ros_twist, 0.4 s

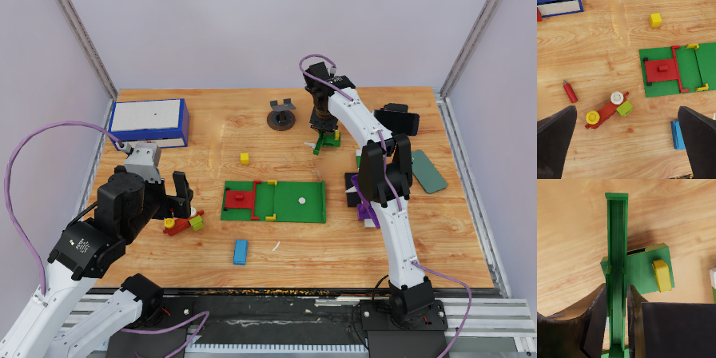R 516 -142 79, 45 -16 -88, -33 -94 0, 16. L 206 233 257, 87 -18 -46, -16 -98 7, 90. Camera -196 -4 958, 52 2 -85, 1 -100 -2

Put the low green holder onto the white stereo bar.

right_twist: {linear: {x: -0.005, y: -0.135, z: -0.014}, angular: {x: -0.01, y: -0.08, z: 0.04}}
right_gripper: {position: 0.000}
left_twist: {linear: {x: 0.000, y: 0.000, z: 0.000}, angular: {x: 0.00, y: 0.00, z: 0.00}}
left_gripper: {position: 0.090}
